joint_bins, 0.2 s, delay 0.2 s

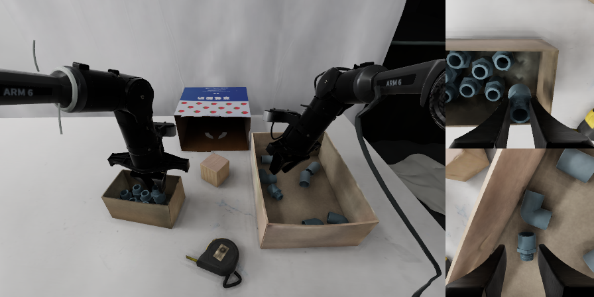R joints 4 115 -80 26 61 -33, 376 -162 88, 0 36 -93, 47 -82 -32, 32. L joints -21 104 -75 -3 64 -19, 305 125 101, 0 -2 -100, -14 -99 2, 18. Camera -33 -29 482, 77 1 -63, 1 -100 -1

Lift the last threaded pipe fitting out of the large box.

128 129 127 128 128 128 79 128 128 127 128 129 128 0
